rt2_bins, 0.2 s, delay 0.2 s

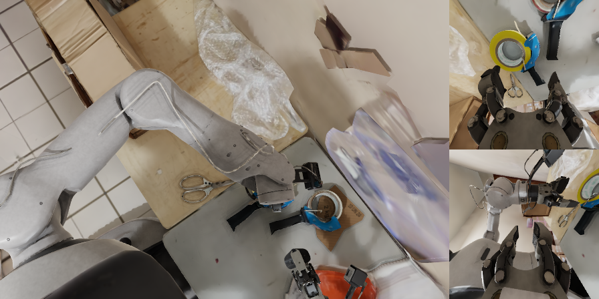R 366 -102 284, 22 98 0, 14 -3 -99, 29. L 434 41 135, 11 -7 -99, -44 -90 2, 91. Camera 255 21 1208, 12 18 -98, 82 -57 0

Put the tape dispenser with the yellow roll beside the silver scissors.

0 130 123 128 128 128 128 191 128 124 123 131 132 128 64
